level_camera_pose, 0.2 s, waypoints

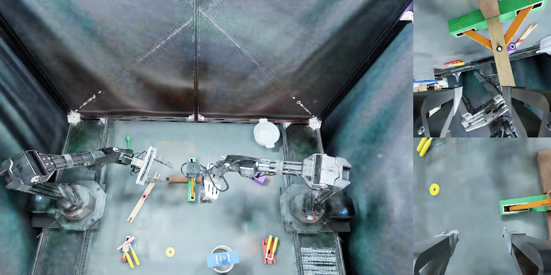R 17 1089 275, -43 85 -30, 9 37 93, 51. L -112 1065 349, 88 43 -19, 29 -18 94, 50. Camera 1228, 3 90 43, 100 -3 0
R504772319457585470509537593051 L472766337588543481529482594050

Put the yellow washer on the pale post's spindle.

R501775310464590476511530595056 L469765337585548478537474589050
